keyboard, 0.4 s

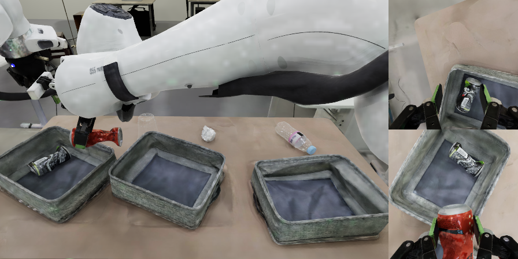R -287 377 484, -43 89 12, -9 -18 98, 56. L -433 334 618, -7 95 31, 97 14 -21, 62. Camera 553, 1 59 81, 100 -1 0

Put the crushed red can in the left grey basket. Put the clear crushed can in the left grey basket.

R> a83 f50 s23 i5 q13 l2 x40 L> d7 r73 w27 i4 q10 l8
